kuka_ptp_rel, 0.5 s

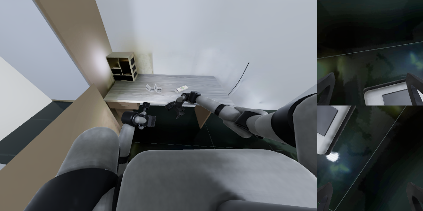R joints -32 26 -41 -81 -29 -3 -79, 519 -58 69, -15 30 -94, 86 51 2, 89. L joints 22 20 -5 -150 27 86 17, 424 141 121, 54 -13 -83, -23 -97 0, 89. Torso joints 600. Base. Camera 65 58 637, 70 0 -72, -1 -100 -1

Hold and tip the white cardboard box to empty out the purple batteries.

R: PTP_REL {A1 -1.57, A2 -0.41, A3 -1.85, A4 1.38, A5 0.54, A6 -0.36, A7 -0.20}
R: GRIP(89.1)
L: PTP_REL {A1 -0.12, A2 0.18, A3 0.01, A4 0.00, A5 1.08, A6 -0.24, A7 1.02}
L: GRIP(89.9)
